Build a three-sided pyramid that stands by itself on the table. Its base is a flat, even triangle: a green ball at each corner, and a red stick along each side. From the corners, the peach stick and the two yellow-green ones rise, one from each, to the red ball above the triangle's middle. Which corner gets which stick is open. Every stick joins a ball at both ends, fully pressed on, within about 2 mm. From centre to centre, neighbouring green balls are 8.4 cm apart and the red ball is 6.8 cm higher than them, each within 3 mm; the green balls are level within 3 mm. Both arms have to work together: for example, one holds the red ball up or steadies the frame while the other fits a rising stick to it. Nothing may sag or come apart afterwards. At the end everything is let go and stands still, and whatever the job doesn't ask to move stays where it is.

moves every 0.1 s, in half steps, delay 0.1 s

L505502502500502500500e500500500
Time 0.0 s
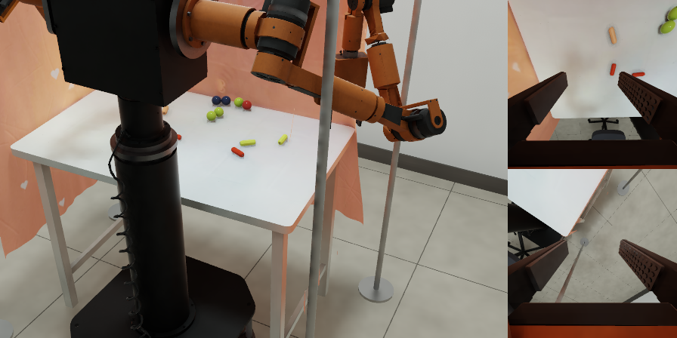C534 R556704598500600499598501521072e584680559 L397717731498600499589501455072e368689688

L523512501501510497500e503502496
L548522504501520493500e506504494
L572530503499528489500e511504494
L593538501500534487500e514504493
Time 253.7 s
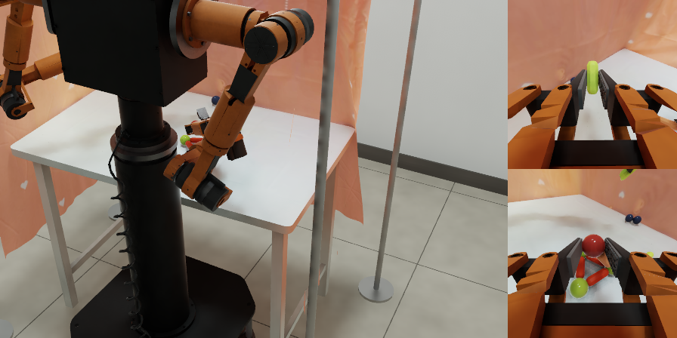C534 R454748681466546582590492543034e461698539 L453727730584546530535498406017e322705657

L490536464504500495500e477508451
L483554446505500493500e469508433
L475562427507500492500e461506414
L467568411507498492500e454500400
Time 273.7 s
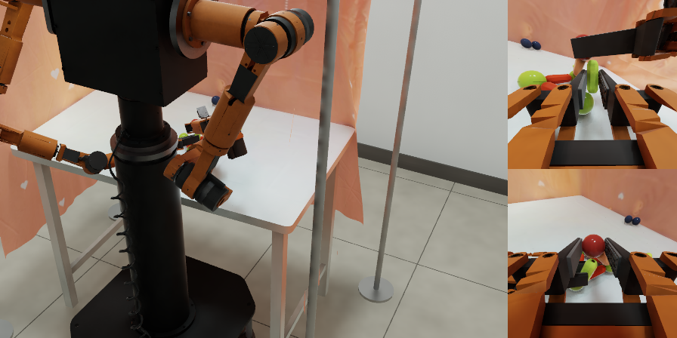C534 R454746681466546582590491542034e461698540 L455754672585504552550463421017e322708608

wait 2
R497502506e501502506
R492504515e507504514
R491504518e507506514
R497502511e505504509
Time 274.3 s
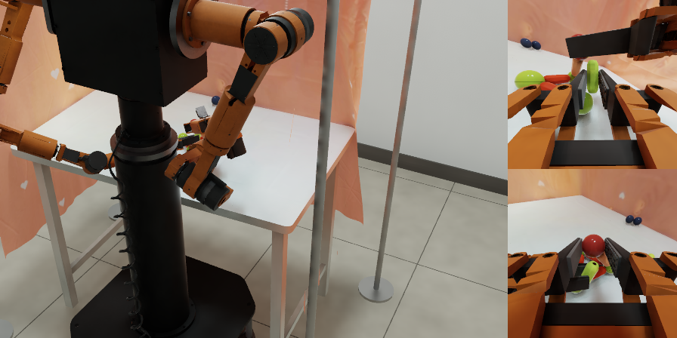C534 R453747683466546582590492543034e462698540 L455754672585504552550463421017e322708608

hold
hold
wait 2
L504496498506506506500
L506492499508512511500
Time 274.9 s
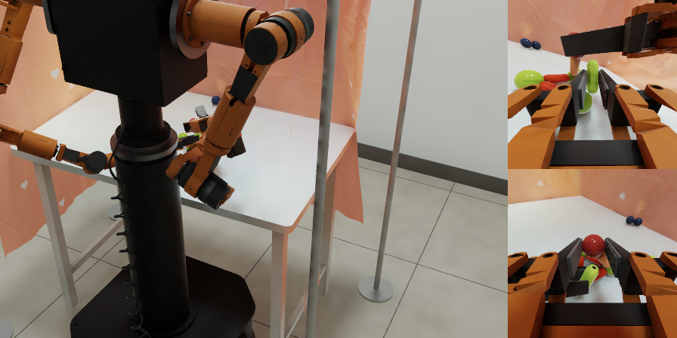C534 R453747684466546582590492543034e462698541 L456753672586504551549465420017e321708609

L502494504506510511500
L498496505504508507500
L497498504503506505500
L499500503503506505500
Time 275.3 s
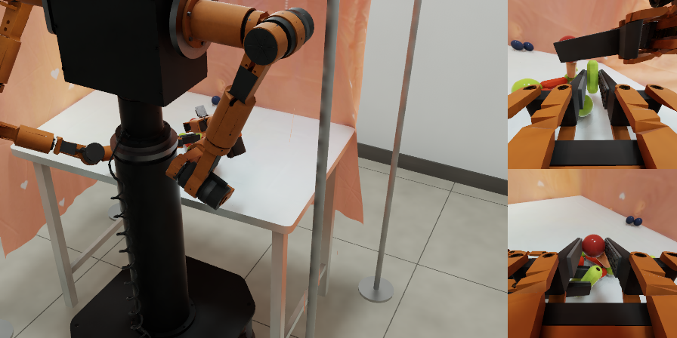C534 R453747684466546582590492542034e462698541 L456752673589508545545470416017e318708611

L500500504504506507500
L498498505504504507500
L498498505
L497500504501502502500
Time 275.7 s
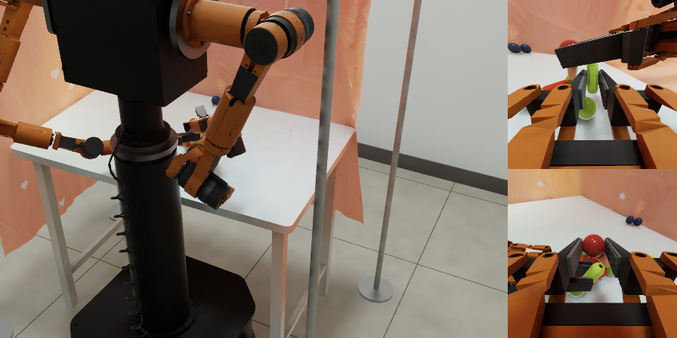C534 R453747684466546582590492542034e462698541 L456751674590510543544474414017e317707612

L499502503
L498502505501502502500
L498500505501502502500
L497500504501502502500
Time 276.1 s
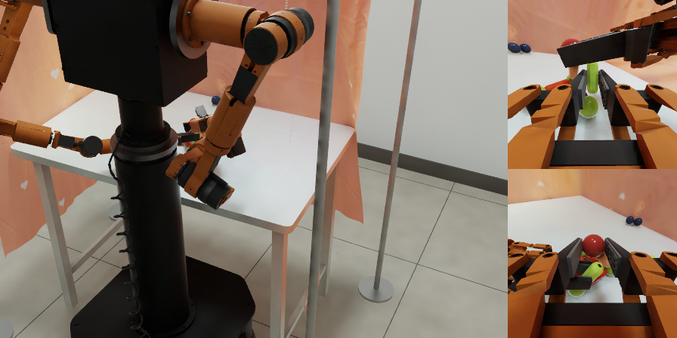C534 R453747684466546582590492542034e462698541 L455752674590512541543475413017e316707613

hold
hold
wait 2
Le498500505
L499502503e498500505
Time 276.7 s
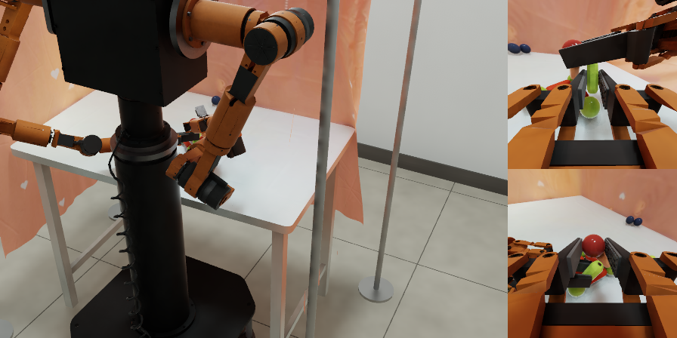C534 R453747684466546582590492542034e462698541 L455752675590512541543476413017e316707614

L496502505e498500505
Le499500503
hold
hold
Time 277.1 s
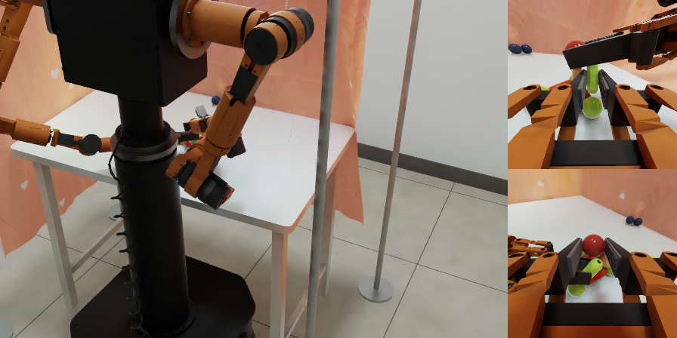C534 R453747684466546582590492542034e462698541 L455752675590512541543475413017e315707615

hold
hold
L502502499
L504502498
L503502496
L503502496
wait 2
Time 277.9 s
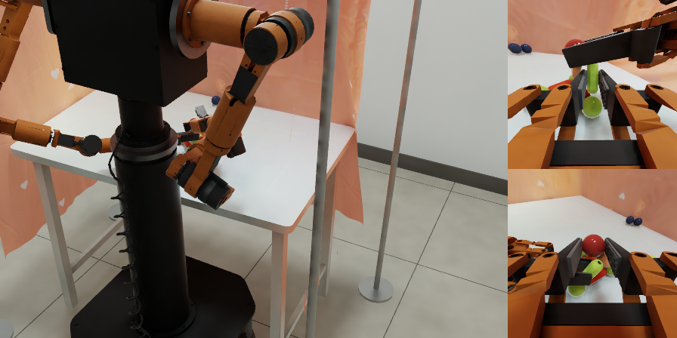C534 R453747684466546582590492542034e462698541 L455753675590512541543475413017e316707615

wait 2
L500502500
L497504499
hold
L499504498
L499504498
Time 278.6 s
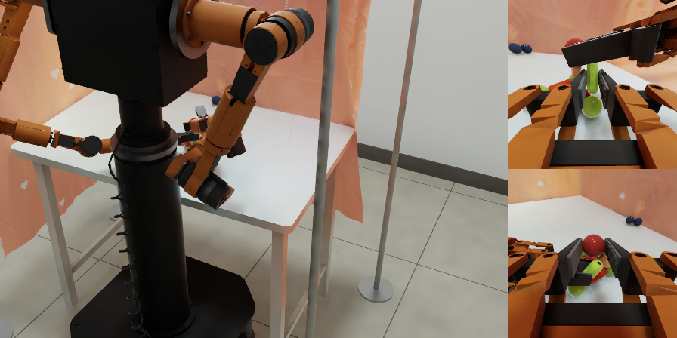C534 R453747684466546582590492542034e462698541 L455753675590511541543475413017e316707615

hold
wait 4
L500502500
L499504498
L499504498
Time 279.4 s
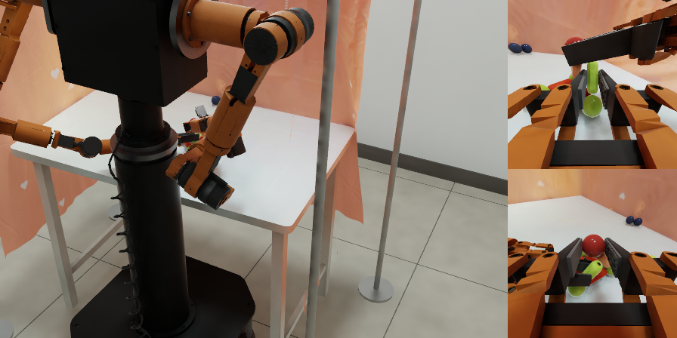C534 R453747684466546582590492542034e462698541 L455753675590511541543476413017e316707615

hold
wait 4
L499502498
L499504498
hold
